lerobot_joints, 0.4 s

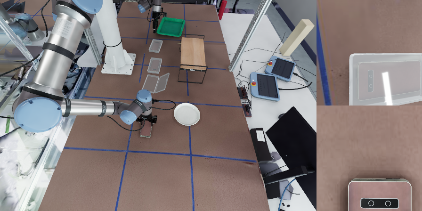R joints 43 -111 104 -46 119 -32, 312 -610 22, 1 0 -100, 100 -4 1, 68. L joints -34 -81 -111 -145 -125 -69, 289 347 106, -6 -42 -91, -13 -90 42, 49. Camera 418 -1109 991, -3 56 -83, 100 7 1
{"right_j1.pos": 43.5, "right_j2.pos": -111.2, "right_j3.pos": 103.5, "right_j4.pos": -45.9, "right_j5.pos": 119.4, "right_j6.pos": -32.1, "right_grip.pos": 78, "left_j1.pos": -34.4, "left_j2.pos": -80.7, "left_j3.pos": -111.3, "left_j4.pos": -144.7, "left_j5.pos": -124.7, "left_j6.pos": -69.1, "left_grip.pos": 56}

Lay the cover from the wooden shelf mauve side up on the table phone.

{"right_j1.pos": 43.2, "right_j2.pos": -111.0, "right_j3.pos": 103.1, "right_j4.pos": -45.5, "right_j5.pos": 119.3, "right_j6.pos": -31.8, "right_grip.pos": 58, "left_j1.pos": -34.4, "left_j2.pos": -80.7, "left_j3.pos": -111.3, "left_j4.pos": -144.7, "left_j5.pos": -124.7, "left_j6.pos": -69.1, "left_grip.pos": 55}
